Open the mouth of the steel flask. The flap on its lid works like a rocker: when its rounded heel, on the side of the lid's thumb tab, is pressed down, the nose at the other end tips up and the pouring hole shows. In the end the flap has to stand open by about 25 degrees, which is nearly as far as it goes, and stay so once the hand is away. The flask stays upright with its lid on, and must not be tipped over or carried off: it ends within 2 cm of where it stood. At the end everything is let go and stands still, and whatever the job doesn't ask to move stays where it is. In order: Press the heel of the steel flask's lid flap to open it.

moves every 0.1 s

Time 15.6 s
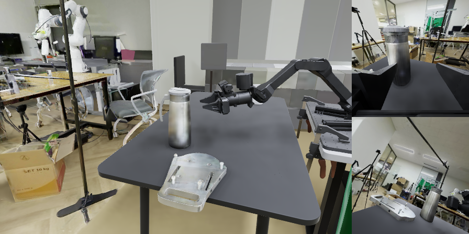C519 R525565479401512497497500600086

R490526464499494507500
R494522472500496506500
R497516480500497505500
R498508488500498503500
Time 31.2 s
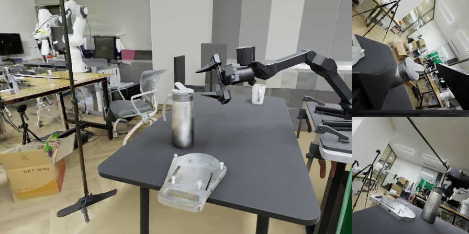C519 R520537460402514486480415550086

done
